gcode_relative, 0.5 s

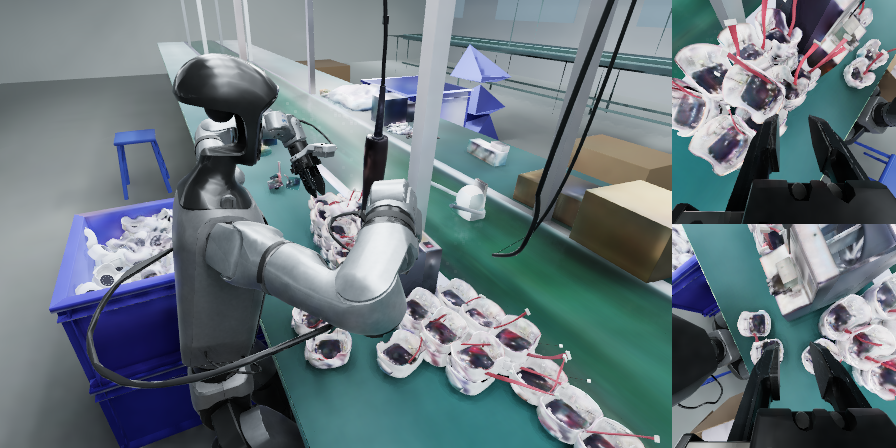R 220 -96 170, 9 50 -86, 89 -42 -15, 32. L 250 260 170, 22 -55 -81, -77 -60 20, 31. Camera -50 -572 583, 34 80 -50, 92 -39 0

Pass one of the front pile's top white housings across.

T1 G91 G1 X0.7 Y-0.3 Z-0.2 A0.0 B-0.2 C0.0 S32.3
T2 G91 G1 X5.8 Y7.0 Z-1.3 A0.7 B1.8 C3.8 S31.6
